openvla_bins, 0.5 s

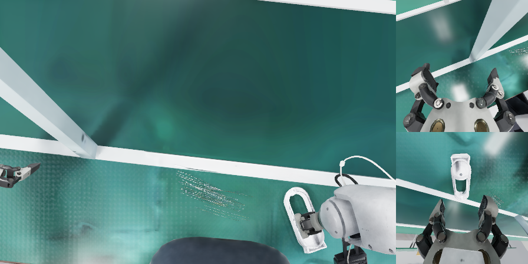R 283 213 1149, -4 24 97, -95 30 -11, 85. L -413 41 1081, 38 -54 75, 88 45 -12, 121. Camera 1312, 0 -23 -97

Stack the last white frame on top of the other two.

done
